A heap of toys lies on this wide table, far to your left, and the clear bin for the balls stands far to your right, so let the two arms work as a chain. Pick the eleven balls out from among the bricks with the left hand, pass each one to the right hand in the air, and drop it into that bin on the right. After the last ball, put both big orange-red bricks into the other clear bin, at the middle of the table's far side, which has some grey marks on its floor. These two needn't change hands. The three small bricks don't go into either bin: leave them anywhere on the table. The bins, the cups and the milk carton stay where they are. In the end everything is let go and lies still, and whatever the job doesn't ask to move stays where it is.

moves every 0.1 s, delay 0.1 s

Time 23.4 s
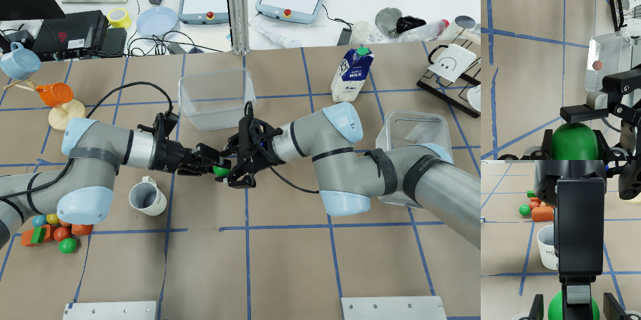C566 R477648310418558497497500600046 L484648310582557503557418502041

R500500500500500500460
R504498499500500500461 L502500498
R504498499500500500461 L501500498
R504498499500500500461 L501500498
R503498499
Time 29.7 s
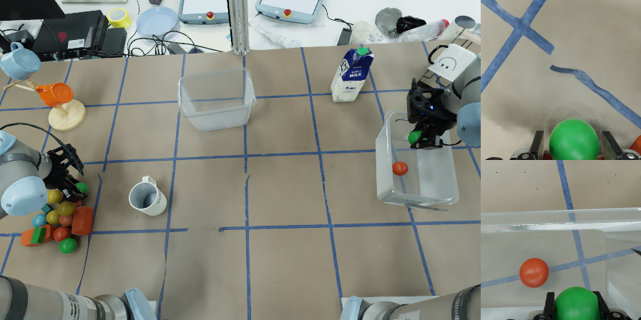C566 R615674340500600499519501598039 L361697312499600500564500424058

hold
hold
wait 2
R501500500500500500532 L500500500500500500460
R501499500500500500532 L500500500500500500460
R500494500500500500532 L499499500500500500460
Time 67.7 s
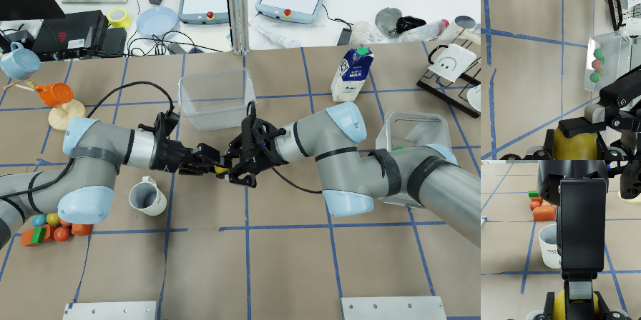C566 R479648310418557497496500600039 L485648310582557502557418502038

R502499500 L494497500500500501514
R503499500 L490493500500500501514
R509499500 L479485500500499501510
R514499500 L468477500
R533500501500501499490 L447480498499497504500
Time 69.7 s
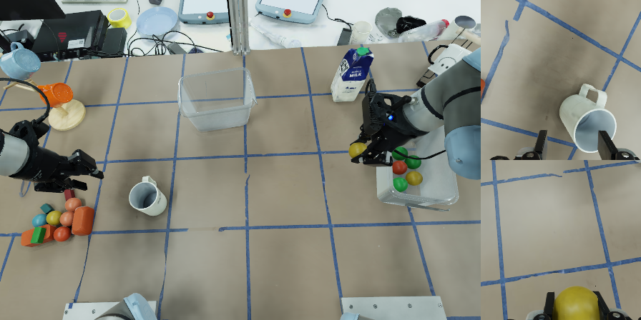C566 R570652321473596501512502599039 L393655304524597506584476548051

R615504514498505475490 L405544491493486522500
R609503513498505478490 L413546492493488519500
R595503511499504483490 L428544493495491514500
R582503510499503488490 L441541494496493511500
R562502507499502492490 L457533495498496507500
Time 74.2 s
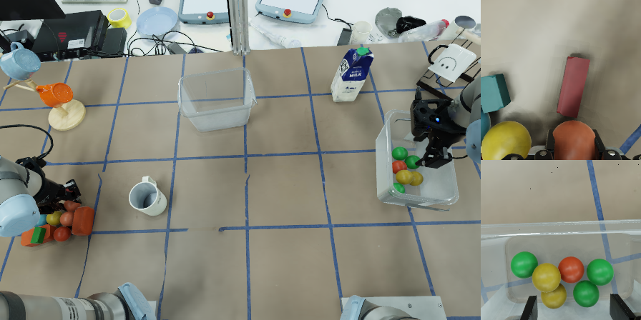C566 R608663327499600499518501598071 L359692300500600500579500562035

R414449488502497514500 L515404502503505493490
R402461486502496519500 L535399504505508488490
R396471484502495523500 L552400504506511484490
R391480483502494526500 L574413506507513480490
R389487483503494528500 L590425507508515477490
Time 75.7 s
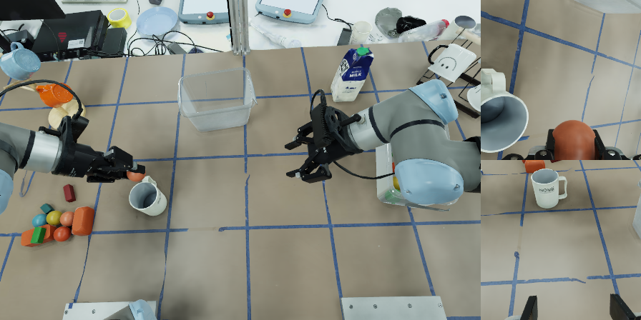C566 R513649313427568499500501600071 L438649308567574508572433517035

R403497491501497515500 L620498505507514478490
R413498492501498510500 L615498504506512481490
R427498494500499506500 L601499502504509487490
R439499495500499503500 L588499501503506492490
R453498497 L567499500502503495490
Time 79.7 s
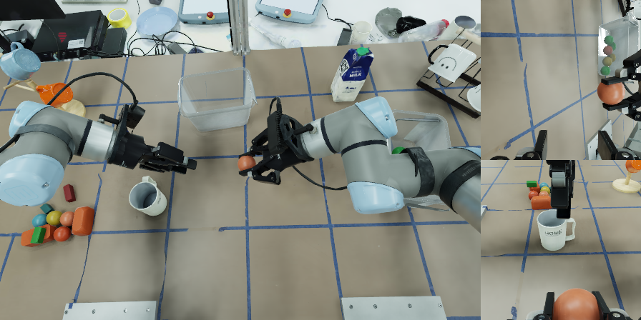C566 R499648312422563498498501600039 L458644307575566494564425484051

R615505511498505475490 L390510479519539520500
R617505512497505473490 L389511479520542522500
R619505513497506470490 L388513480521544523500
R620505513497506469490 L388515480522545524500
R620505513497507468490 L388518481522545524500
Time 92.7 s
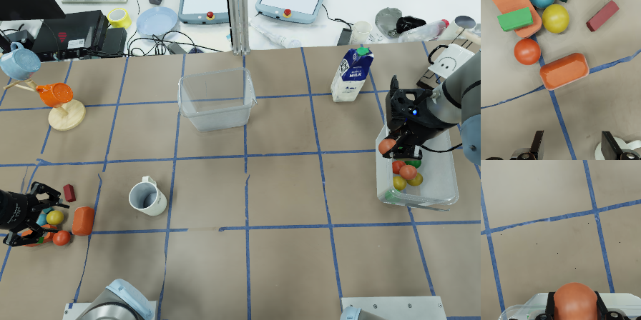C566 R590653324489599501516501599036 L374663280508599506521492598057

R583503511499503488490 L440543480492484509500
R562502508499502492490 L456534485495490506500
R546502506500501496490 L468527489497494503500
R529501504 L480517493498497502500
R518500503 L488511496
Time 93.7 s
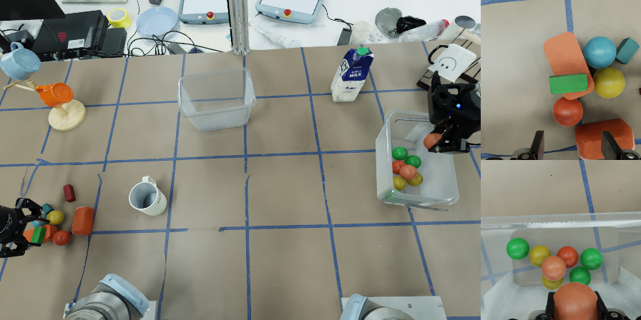C566 R613654327500600500519500598036 L358675275500600500507500600057

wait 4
R500503501 L500505500500499500500
R500505503 L500511500500498500500
R501513508 L499524499500495500500
R502520513 L499535499500493500500
R503530519 L499538499500493500500
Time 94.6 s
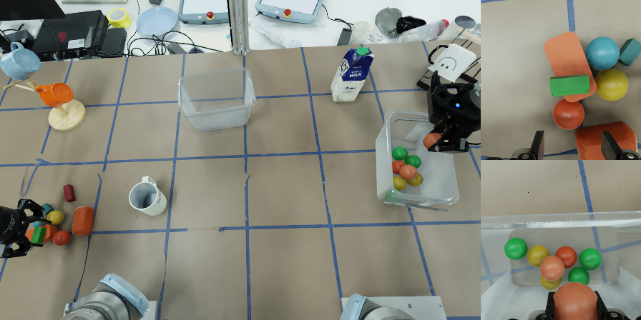C566 R614656329500600500519500598036 L358679275500600499505501600057

R504538523 L499538499500495500500
R505541525 L499535499500497500500
R505542525 L500532499
R504537522 L500530499
R504532520 L500529499
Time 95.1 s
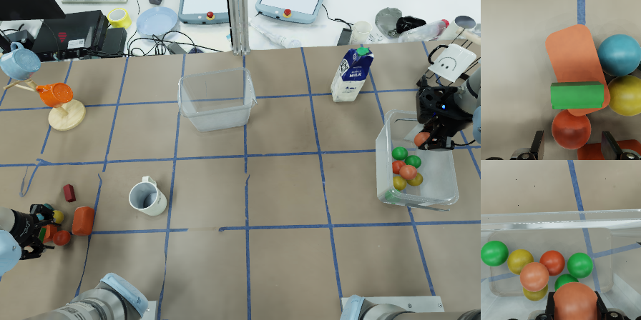C566 R615667336500600500519500598036 L357690275500600499501501600057

R503524515 L499526499
R502518512 L499522499
R501511507 L499516500
R500507504 L500510500
R500503502 L500505500
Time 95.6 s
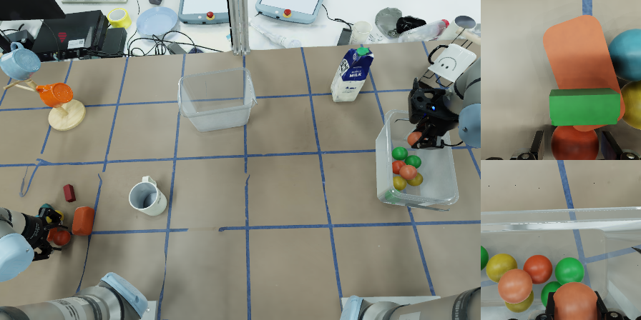C566 R616673339500600500519500598036 L357696274500600499500501600057

R500502501 L500503500
hold
hold
hold
R500499500500500499535 L500499500500500500460
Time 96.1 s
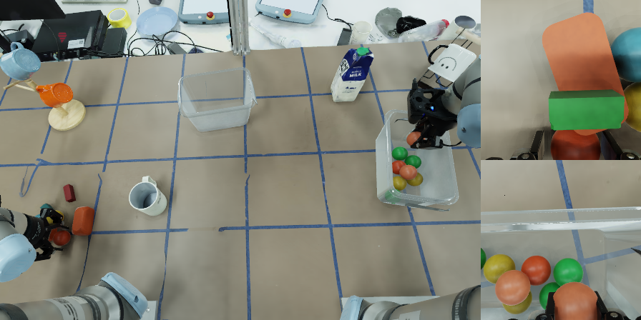C566 R616674340500600500519500598036 L357697274500600499501501600057

R500499500499500499535 L500499500500500500460
R500494500499500500535 L500499500500500500460
R499489500500500500535
R494474498500500500532 L500492500500500500460
R490460497500500500516 L500486500500500500465
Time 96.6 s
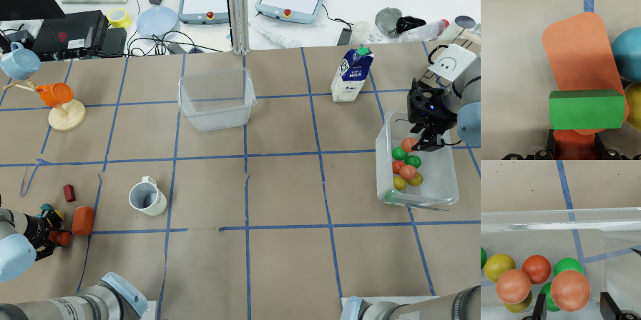C566 R615672340500600500519500598070 L357697274500600499501501600035

R473447493500500502500 L500467501501500500465
R457439489500499503500 L500449501501500500465
R437443483501498508500 L506427503503504497490
R422449479501497512500 L512410505505509495490
R411461476502497516500 L529404510509516491490
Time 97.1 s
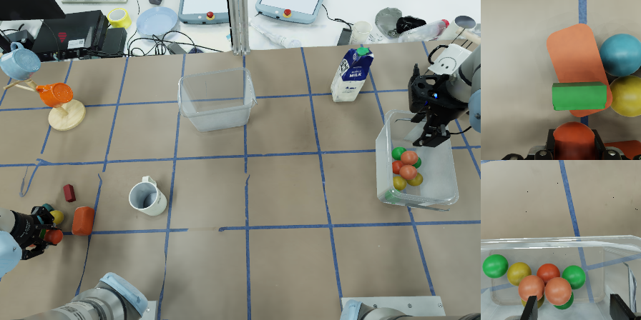C566 R604657337496600500518501598071 L358683275501600501502499600035

R404470474502496520500 L544402515512521489490
R399480472502495523500 L564413521515527486490
R397487471502495525500 L579424527517531484490
R395492471502494527500 L593441531519535482490
R395495471502494529500 L602454534520537481490
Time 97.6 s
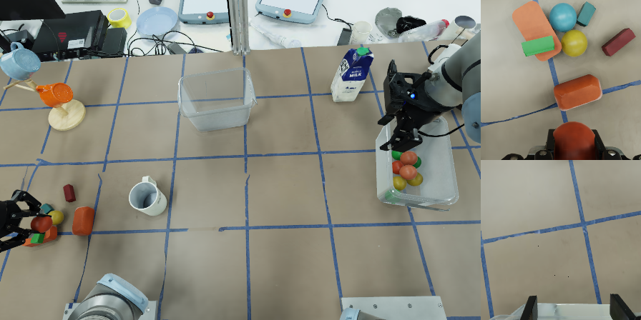C566 R574650329474597501512502599071 L374657281517598512526484595035

R395497471502494530500 L608468536521539480490
R395497471503494531500 L611479537522541479490
R395497471503494531500 L612487537522542478490
R395497471503494530500 L613492537523542478490
R395497472503494529500 L614495537522542478490
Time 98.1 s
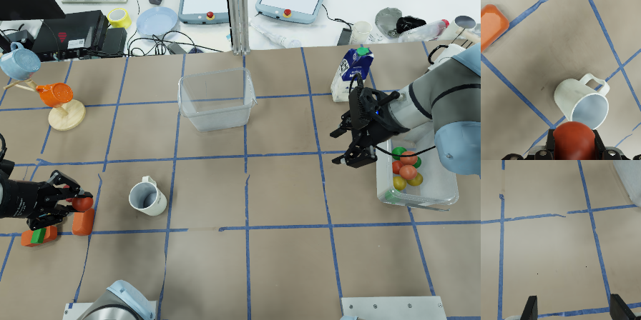C566 R543649320446584501505503600071 L407650292544587520555456570035

R395497473502494528500 L614496536522541478490
R394497476502495526500 L615498535521540478490
R394497478502495524500 L615498534521538479490
R397498482501496521500 L615498531519536481490
R401498485501496518500 L616498528518533482490
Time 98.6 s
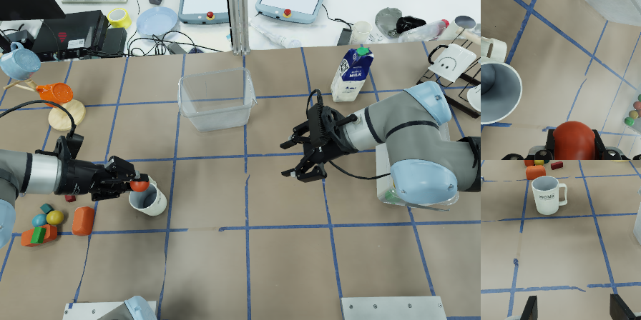C566 R511648313425566499499501600071 L441649303570570514564430531035

R411498489500497513500 L612499522515528485490
R421499492500498508500 L608499517513524487490
R434499494500499505500 L595500511509517491490
R445499496 L583500507506511494490
R457498497 L563500503503506497490
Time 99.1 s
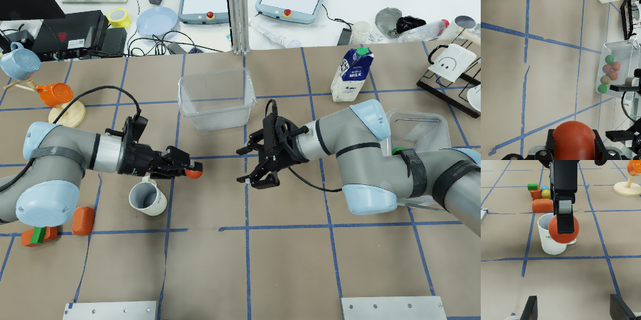C566 R486648311419558497497500600071 L472648309581559504559419505035

R467499498 L548500502501503498490
R479499499 L531499500
R488499500 L518499500
R494499500 L510500500
R497499500 L505500500
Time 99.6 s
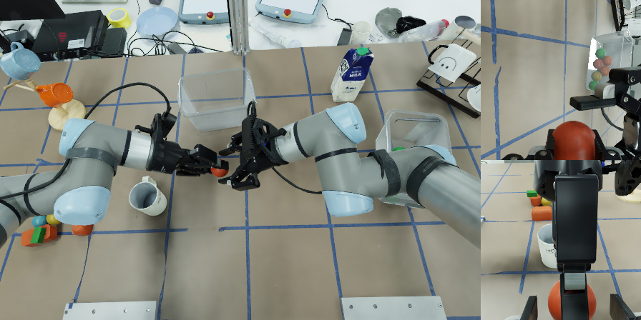C566 R479648310418557497497500600071 L484648310582558502558418503035

L503500501
hold
hold
hold
R500500501500500500460
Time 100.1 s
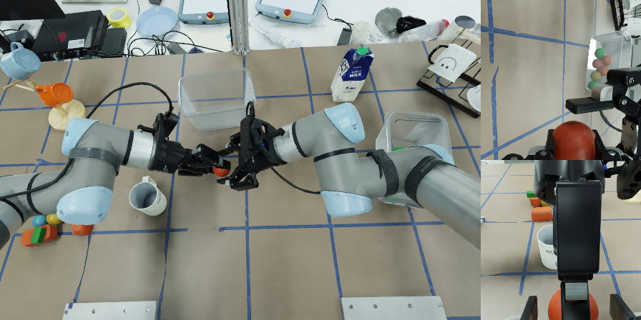C566 R478648310418557497497500600071 L484648310582557502557418503035

R500500500500500500460
R500500500500500500460
hold
R500500500500500500460
R500500500500500500460
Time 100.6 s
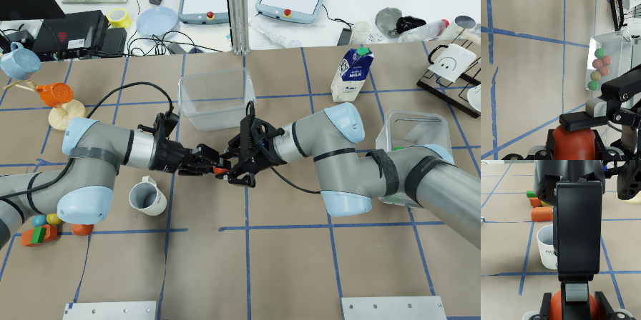C566 R478648310418557498497500600039 L484648310582557502557418503035

R500500500500500500461
R500500500500500500461
R500500499500500500461 L499500500501500500517
L499500499501500500517
L495495499501500500517
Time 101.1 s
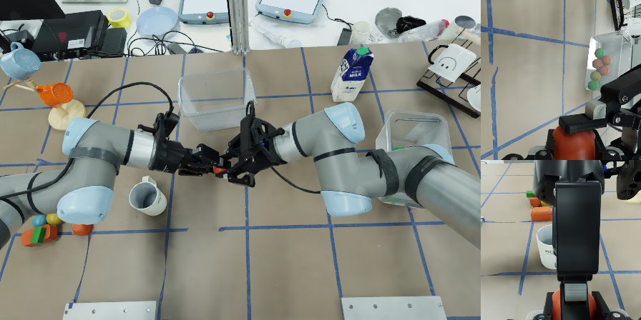C566 R478648310418557498497500600039 L484648310582557502557418502035

L490491499500500500517
R506501500 L477484498500500501512
R512501500 L464478497
R529500501 L441481494499499505500
R544500502 L422486490499499508500
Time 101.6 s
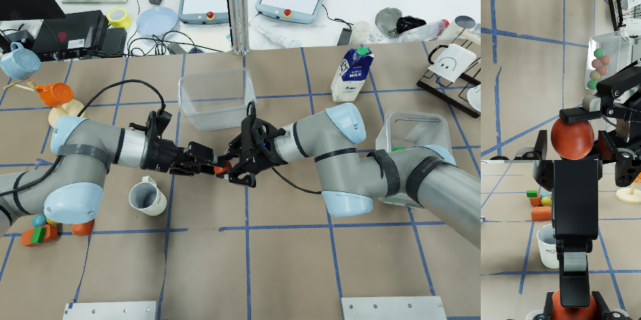C566 R480648310418557498497500600039 L478644310581558502558419502052

R565501504499501495490 L407495486498498512500
R581502506499502491490 L397501483498497515500
R594503509499503486490 L391506481498497518500
R601504510498503482490 L388508480497497520500
R606505511498504478490 L386509480497497522500
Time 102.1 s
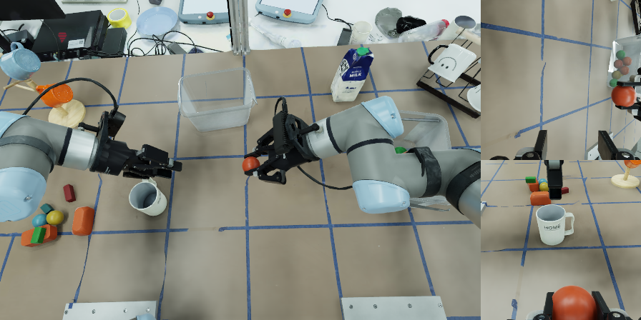C566 R502649312423564499499501600039 L449644305572569504569428505052

R608504513498504476490 L385510480497496524500
R609504513498505474490 L385510480497496525500
R610504513498506472490 L384511480496495526500
R611504513498506471490 L384512480496495527500
R611504514497506470490 L384514480496495527500
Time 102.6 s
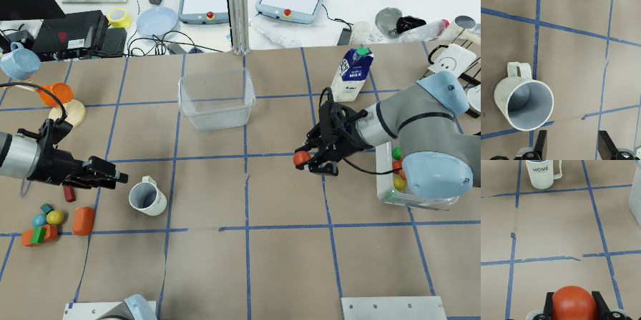C566 R534651317443582501505502600039 L414648300552585504585448510052

R612504514497506469490 L384516480497495527500
R612504514497506469490 L385519481497496527500
R612504514497506470490 L386523481497496526500
R612504514498506471490 L387528480496496525500
R611504514498506473490 L389535480496496523500
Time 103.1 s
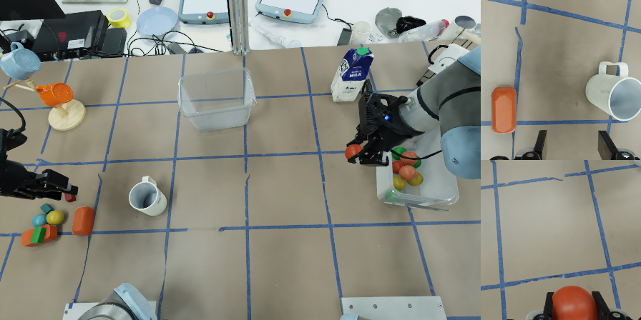C566 R568653321471596501512503599039 L379653294526596503595474515052

R611503515498506474490 L391540481497496522500
R604503514498505478490 L399544482497496519500
R598503513498504481490 L406547483498497517500
R584502511499503486490 L422546485498497513500
R572502509499502490490 L434543487498498510500
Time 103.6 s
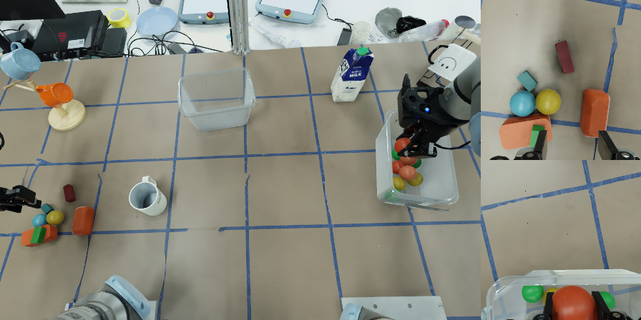C566 R599654325495600500517501598039 L348666289505600501598495519052

R555501507500501494490 L452535490499499506500
R541501506500501496490 L465527493499499504500
R526500504 L478518495
R516500503 L488511497
R509500502 L494506498
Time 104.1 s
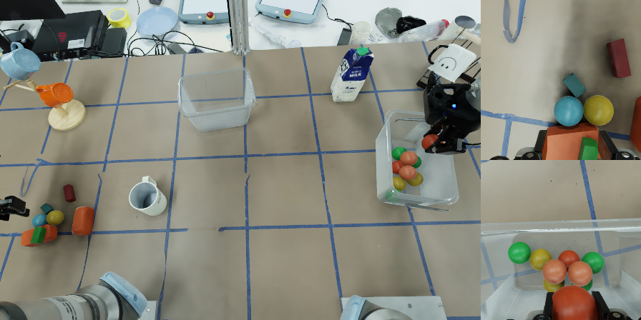C566 R612654327500600500519500598039 L336674287500600500598500521052

R505500501 L497504499
R503500501 L499502499
R502500501 L500502499
hold
hold
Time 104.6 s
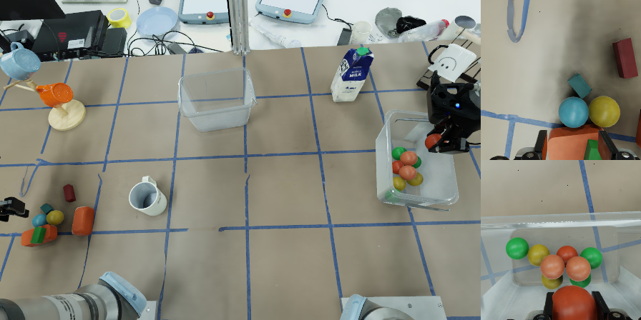C566 R613654327500600500519500598039 L336675286500600500598501521052

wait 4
R500502501 L500506500
R500505503 L500512500
R502513510 L499522501
R503520515 L499531501
R505530523 L500530501
R507537529 L500526501
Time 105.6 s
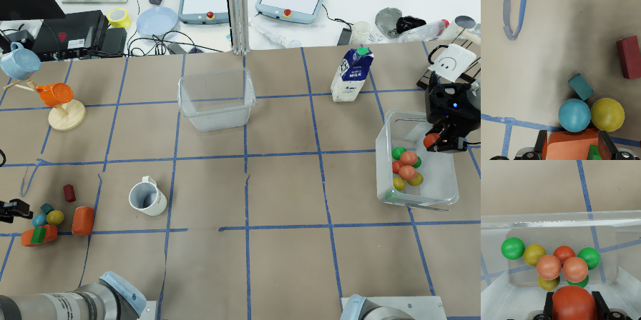C566 R614658330500600500519500598039 L335681286500600500598500521052

R507540531 L500521500
R507541532 L500516500
R506537528 L500514501
R506532525 L500512501
R504525519 L500512501
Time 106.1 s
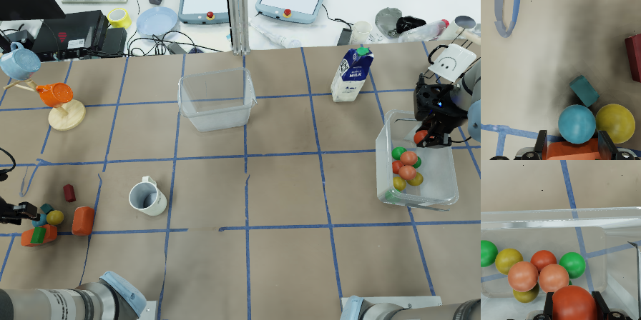C566 R616669339500600500519500598039 L335687286500600500598500521052

R503518514 L500511501
R502512509 L501511501
R501507505 L501511501
R501504502 L501511501
L501511501
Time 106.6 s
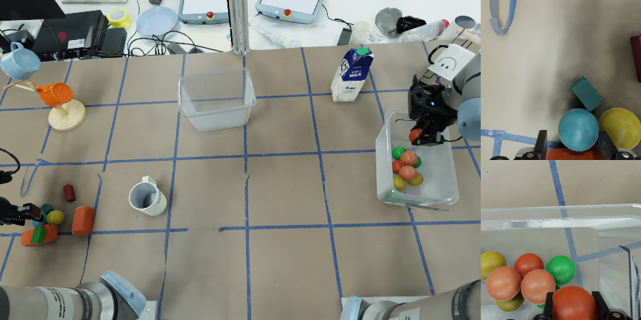C566 R617673342500600500519500598039 L335690286500600500598500521052

L500511501
L500511501
L500511501
L501511501
L501511501
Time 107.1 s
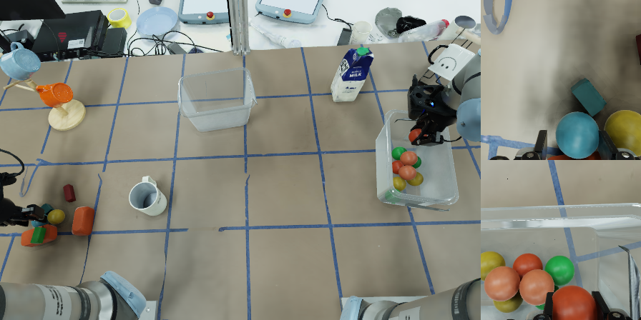C566 R617674343500600500519500598039 L335693286500600500598501521052

L501511501
L501511501
L500510501
L500508501
L500505501
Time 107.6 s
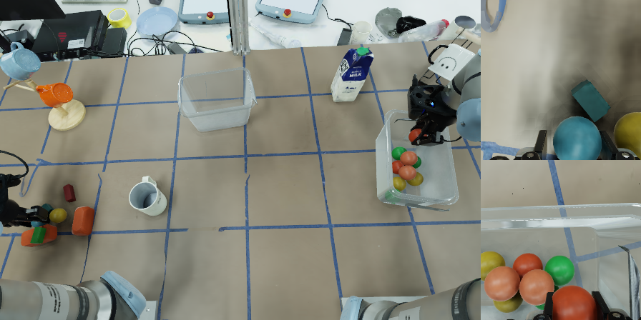C566 R617674343500600500519500598039 L335696287500600500598501521052

L500503501
hold
hold
hold
hold
R500499501500500500532 L501500500500501500460
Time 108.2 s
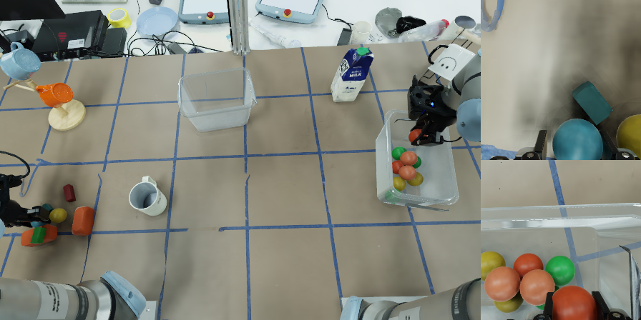C566 R617674342500600500519500598039 L335697287500600500598501521052

R500499501500500500532 L501499500500500500460
R500494501500500500532 L501499500500500500460
R499489501500500500532
R496475500500500500529 L500492500500500500461
R492463498500500500513 L500486500500500500461
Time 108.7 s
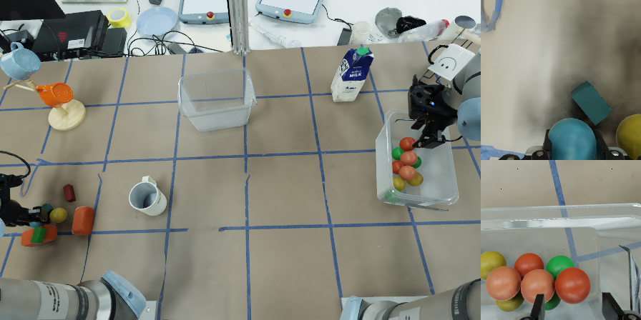C566 R617672342500600500519500598071 L336697287500600500598500521039

R477451494500500501500 L500465500500500500461
R463443490500499502500 L499447501
R445445485501499506500 L506424502501501497490
R430449480501498510500 L513408503501501494490
R418459477502497514500 L531402506501502490490
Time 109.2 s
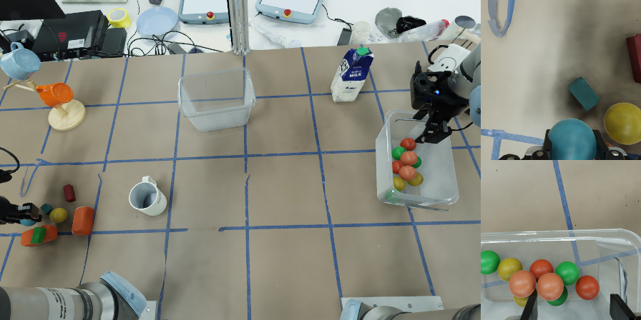C566 R607658339497600500518501598071 L336683287501600500598499520039

R411468474502496517500 L547401508502502487490
R406478473502496520500 L568413511502503484490
R403486471502495523500 L585424514502503482490
R401492471502495525500 L599442516502503480490
R401495471502494526500 L607456518502503478490
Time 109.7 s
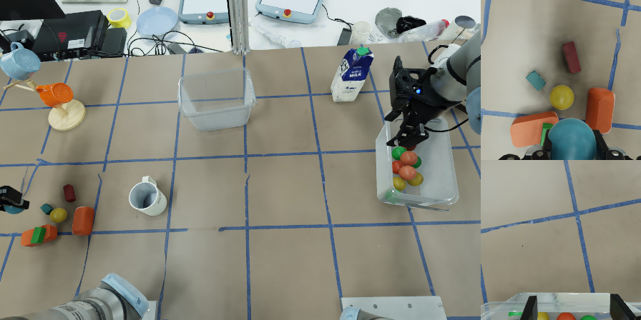C566 R580650332478597501514502599071 L355657290517599501597483517039

R400497471502494527500 L613470519503504477490
R401498471502494528500 L616480520503504476490
R401498470502494528500 L618487520503504475490
R401498470502494528500 L618492520503504474490
R401498471502494528500 L619496519502504474490
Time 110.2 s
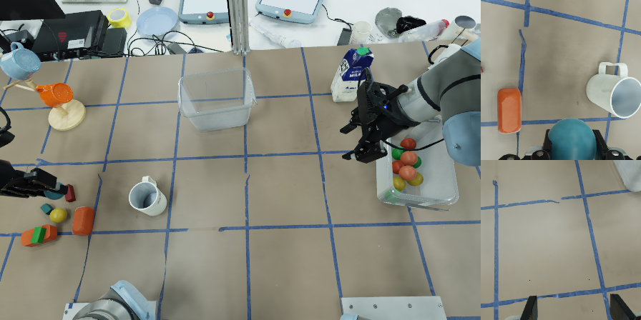C566 R550649323451587501507503600071 L389649297541591503591459512039

R401498471502494527500 L619497519502504474490
R400498473502495526500 L619498519502504474490
R400498474502495525500 L620498519502504475490
R400498477502495523500 L620499519502504476490
R400499480502496521500 L619499519502504477490
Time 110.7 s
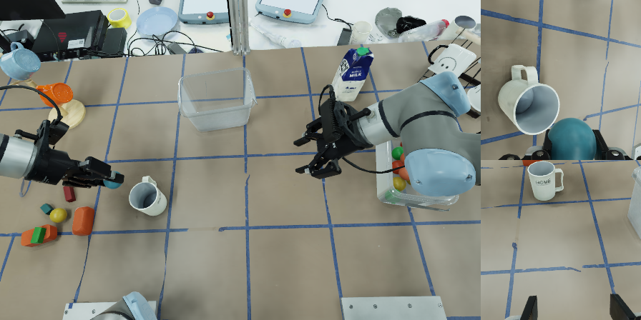C566 R520648315429571499500501600071 L425649303564577504577436507039

R404499484501496518500 L619499517502503479490
R408499487501497514500 L619499516502503480490
R419499491500498510500 L615499512502503483490
R429500493500498506500 L611499509501503485490
R441500495500499504500 L597499506501502489490
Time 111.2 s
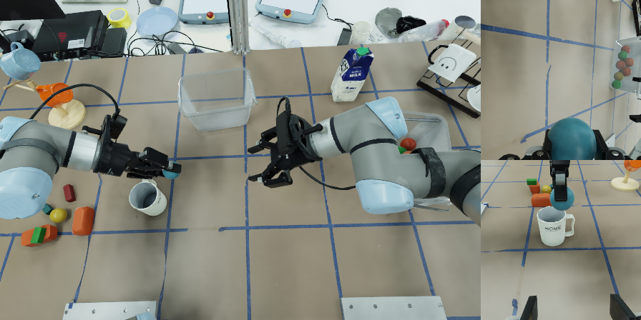C566 R492648311419559498497500600071 L461648309578563503562422503039

R450500497 L585499503500501493490
R461500498 L564499501500501496490
R470500499 L548500500
R480500499 L530500500
R488500500 L518500500
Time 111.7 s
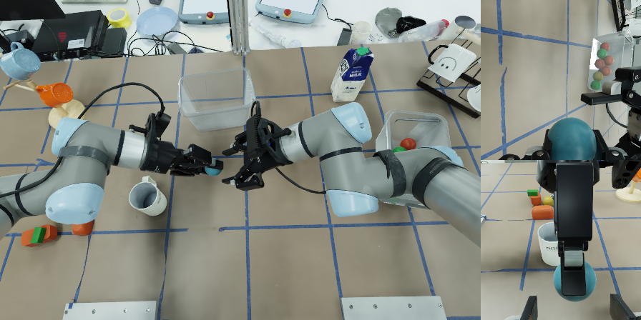C566 R480648310418557497497500600071 L482648310582558502558418502039

R493500500 L509500501
R497500500 L504500501
L502501501
hold
hold
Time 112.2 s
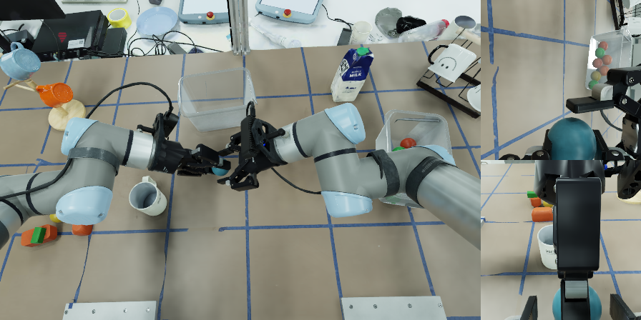C566 R478648310418557497497500600071 L484648310582558502558418502039

hold
R498501502500500500460
R496502503500500500460
R496502502500500500460
R497502502
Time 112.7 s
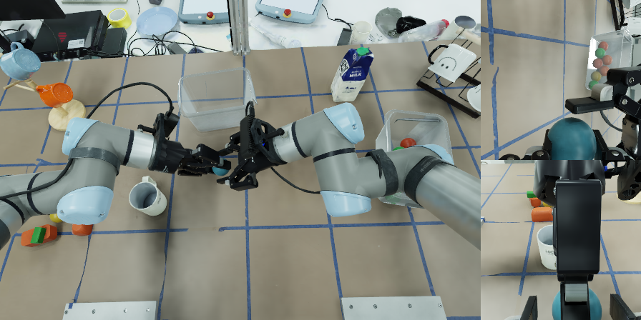C566 R478648310418557497497500600060 L484648310582558502558418502039

R498501501500500500460
R499501500500500500460
R500500500500500500465
R500500500500500500466
R500500500500500500465 L500499500500500500519
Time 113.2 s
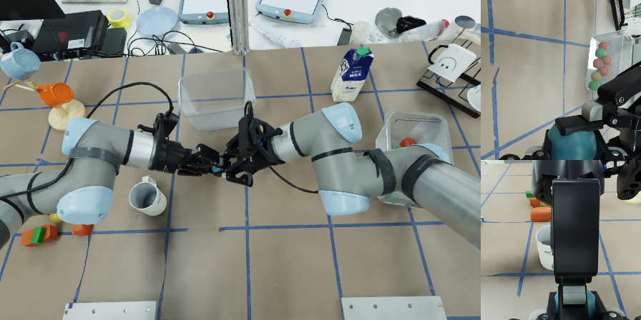C566 R477648311418557498497500600035 L484648310582558502558418502039

L500499499500500500519
L495494499500500500519
R501500500 L491490499500500500519
R507500500 L477483498500500500514
R514500500 L464478498501501501500
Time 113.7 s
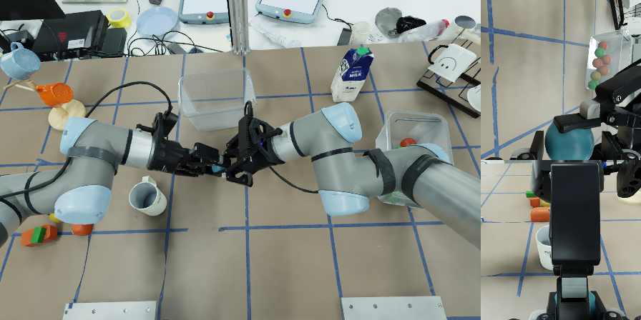C566 R477649311418557498497500600035 L483647310582558502558418502058

R534500501499500499490 L442482494503505505500
R552500501499500498490 L423487491505509508500
R575502504499501493490 L407496487507513513500
R592503506499502489490 L396502484508517516500
R605504508499504483490 L390507482510521519500
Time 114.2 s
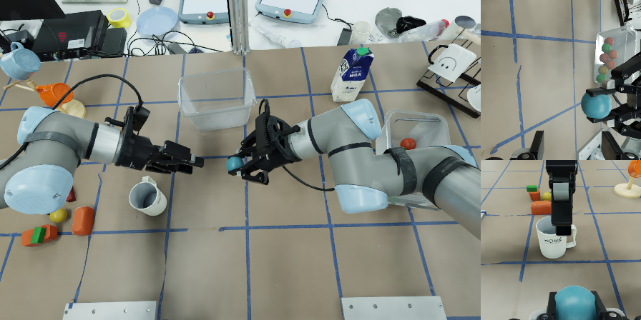C566 R491649312420560498497500600035 L462643308577564499564423494058

R612505510498505479490 L387509481511524521500
R616505511498505475490 L385510481512526523500
R618504512497506473490 L384511481513528525500
R619504512497506471490 L384512481513529526500
R620504512497506469490 L383514482514530527500
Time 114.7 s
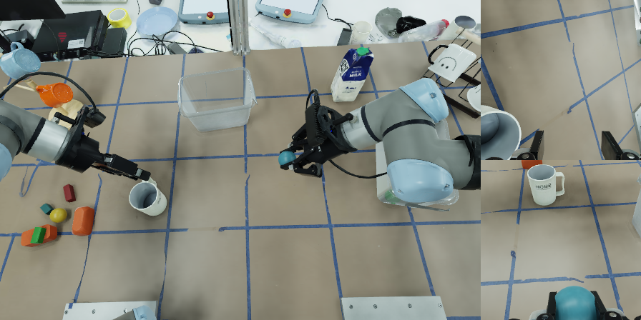C566 R525651316437578500503502600035 L428647303558581490575442467058

R621504512497507468490 L384517482514530527500
R621504513497507467490 L384520483514530528500
R621504513497507467490 L385524483514529527500
R621503513497507468490 L386529483513529526500
R621503514497506470490 L388535483512527525500
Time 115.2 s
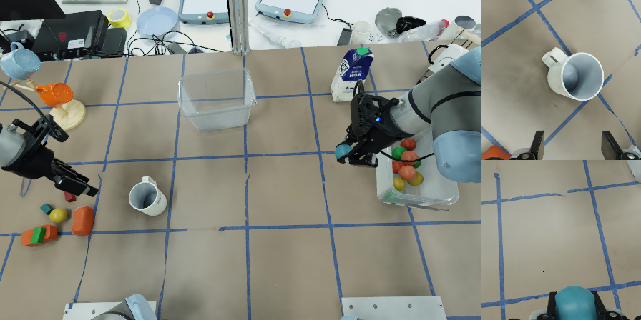C566 R562652321466594502511502599035 L393653298530595490572471437058

R621503514497506471490 L390540483512526524500
R616503513498505475490 L399544484510522521500
R611503513498505478490 L406548485509519518500
R596503511498504483490 L422546487507515514500
R583503509499503487490 L435544489505511511500
